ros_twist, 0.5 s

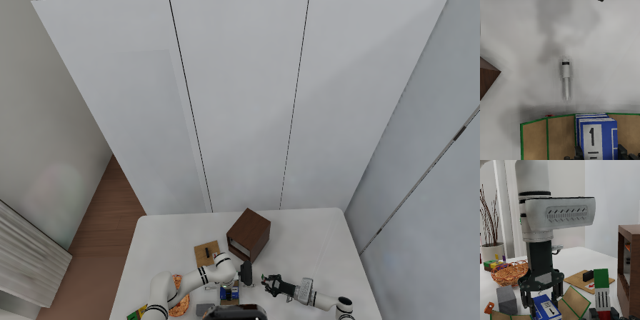R 305 -124 115, 42 88 -21, 90 -43 0, 15. L 290 37 49, 0 0 -100, -100 1 0, 41. Camera -48 -35 1271, 69 -1 -72, -4 -100 -3

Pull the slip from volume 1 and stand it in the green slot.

right_twist: {linear: {x: 0.000, y: 0.000, z: 0.000}, angular: {x: 0.00, y: 0.00, z: 0.00}}
right_gripper: {position: 0.000}
left_twist: {linear: {x: 0.003, y: -0.001, z: 0.002}, angular: {x: -0.01, y: 0.00, z: 0.00}}
left_gripper: {position: 0.060}
